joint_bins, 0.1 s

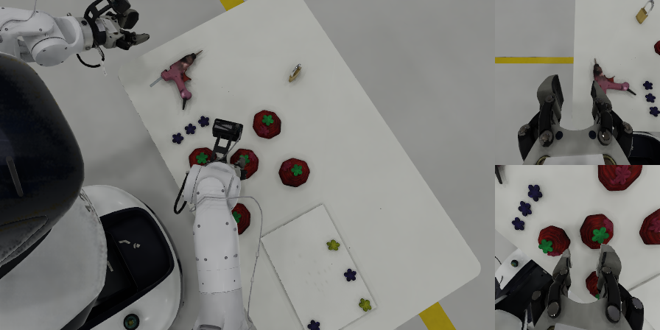R joints -38 -69 23 -97 -53 20 71, 375 23 78, 29 28 -91, 71 -71 0, 45. L joints 127 -30 -104 -117 29 15 -6, 356 434 152, 82 2 -58, 2 -100 0, 55. Camera 306 -177 1107, 10 17 -98, 86 -52 0

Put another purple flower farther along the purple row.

125 137 131 122 131 125 126 96 128 128 128 128 128 128 128 116
